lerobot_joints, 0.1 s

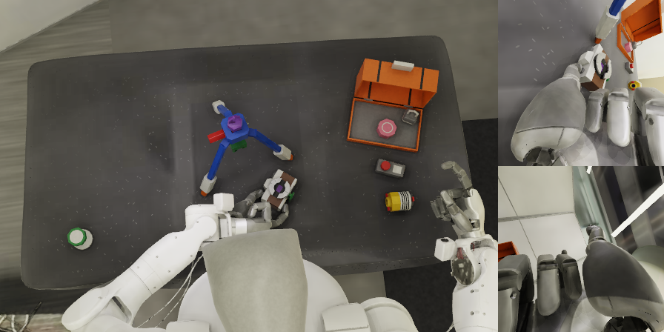R joints -44 -38 125 104 -23 27 14, 315 -426 258, 50 72 48, -85 29 44, 67, tips -57 -59 199, -53 -136 198, -23 -77 97, -4 -81 91, 15 -88 82. L joints 25 -32 30 96 110 -37 3, 360 -60 27, 76 -56 -31, -59 -81 2, 59, tips -51 65 200, -50 137 199, -21 75 100, -1 76 94, 18 83 84. Camera 75 26 1538, 24 -2 -97, -10 -100 0
{"right_j1.pos": -43.9, "right_j2.pos": -38.3, "right_j3.pos": 125.3, "right_j4.pos": 103.8, "right_j5.pos": -22.9, "right_j6.pos": 27.4, "right_j7.pos": 14.2, "right_grip.pos": 70, "right_thumb_x.pos": -56.5, "right_thumb_y.pos": -58.7, "right_thumb_z.pos": 199.0, "right_index_x.pos": -53.4, "right_index_y.pos": -136.0, "right_index_z.pos": 197.9, "right_middle_x.pos": -23.1, "right_middle_y.pos": -77.5, "right_middle_z.pos": 96.9, "right_ring_x.pos": -3.6, "right_ring_y.pos": -80.6, "right_ring_z.pos": 90.8, "right_little_x.pos": 15.4, "right_little_y.pos": -87.6, "right_little_z.pos": 81.9, "left_j1.pos": 25.3, "left_j2.pos": -32.3, "left_j3.pos": 30.3, "left_j4.pos": 96.2, "left_j5.pos": 109.8, "left_j6.pos": -37.3, "left_j7.pos": 2.6, "left_grip.pos": 60, "left_thumb_x.pos": -50.9, "left_thumb_y.pos": 64.6, "left_thumb_z.pos": 200.0, "left_index_x.pos": -50.3, "left_index_y.pos": 137.3, "left_index_z.pos": 199.5, "left_middle_x.pos": -20.5, "left_middle_y.pos": 75.3, "left_middle_z.pos": 100.5, "left_ring_x.pos": -1.0, "left_ring_y.pos": 76.0, "left_ring_z.pos": 94.4, "left_little_x.pos": 18.2, "left_little_y.pos": 82.8, "left_little_z.pos": 84.4}

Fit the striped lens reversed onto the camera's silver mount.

{"right_j1.pos": -45.9, "right_j2.pos": -39.9, "right_j3.pos": 127.7, "right_j4.pos": 103.8, "right_j5.pos": -29.8, "right_j6.pos": 27.1, "right_j7.pos": 14.4, "right_grip.pos": 73, "right_thumb_x.pos": -56.5, "right_thumb_y.pos": -58.8, "right_thumb_z.pos": 199.0, "right_index_x.pos": -53.3, "right_index_y.pos": -135.8, "right_index_z.pos": 197.9, "right_middle_x.pos": -23.1, "right_middle_y.pos": -77.5, "right_middle_z.pos": 96.9, "right_ring_x.pos": -3.6, "right_ring_y.pos": -80.6, "right_ring_z.pos": 90.8, "right_little_x.pos": 15.4, "right_little_y.pos": -87.6, "right_little_z.pos": 81.9, "left_j1.pos": 25.3, "left_j2.pos": -32.3, "left_j3.pos": 30.3, "left_j4.pos": 96.2, "left_j5.pos": 109.8, "left_j6.pos": -37.3, "left_j7.pos": 2.6, "left_grip.pos": 44, "left_thumb_x.pos": -51.1, "left_thumb_y.pos": 64.1, "left_thumb_z.pos": 200.0, "left_index_x.pos": -50.0, "left_index_y.pos": 136.5, "left_index_z.pos": 199.5, "left_middle_x.pos": -20.6, "left_middle_y.pos": 75.3, "left_middle_z.pos": 100.4, "left_ring_x.pos": -1.0, "left_ring_y.pos": 76.1, "left_ring_z.pos": 94.3, "left_little_x.pos": 18.2, "left_little_y.pos": 82.8, "left_little_z.pos": 84.4}
